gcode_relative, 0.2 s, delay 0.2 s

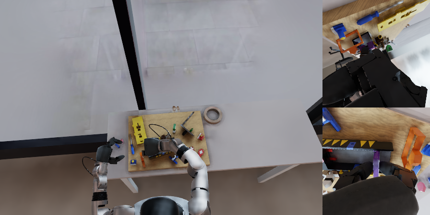R 328 41 77, 27 2 -96, -31 95 -7, 9, tips -10 69 124, -10 86 122, -47 34 57. L 309 188 155, 27 -88 -38, 90 9 42, 55, tips 30 45 121, 32 109 127, 51 33 44. Camera -41 -21 1173, 49 0 -87, -3 -100 -2

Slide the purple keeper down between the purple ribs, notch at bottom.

T1 G91 G1 X-0.3 Y0.1 Z-1.7 A0.0 B-0.2 C0.2 S0.0
T2 G91 G1 X0.0 Y0.0 Z0.0 A0.0 B0.0 C0.0 S60.3
